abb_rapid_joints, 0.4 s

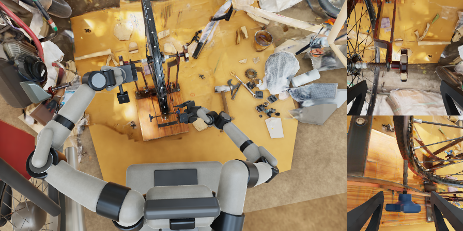R joints -15 43 -38 -98 -18 -18 -38, 449 -19 172, 23 78 -58, 82 17 55, 57. L joints -75 60 -59 -101 -49 -39 -54, 523 223 446, 52 8 -85, -17 99 -1, 89. Camera 23 24 1359, 32 -2 -95, -2 -100 1
T_ROB_R: MoveAbsJ [-14.7,42.6,-38.1,-98.0,-18.0,-17.6,-37.8], vmax, fine, tool0;
T_ROB_R: g_MoveTo 56.8;
T_ROB_L: MoveAbsJ [-74.9,60.3,-59.2,-100.8,-49.2,-39.2,-54.3], vmax, fine, tool0;
T_ROB_L: g_MoveTo 89.1;

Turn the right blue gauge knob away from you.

T_ROB_R: MoveAbsJ [-12.1,43.1,-36.8,-98.8,-23.3,-20.9,-30.4], vmax, fine, tool0;
T_ROB_R: g_MoveTo 57.5;
T_ROB_L: g_MoveTo 90.0;
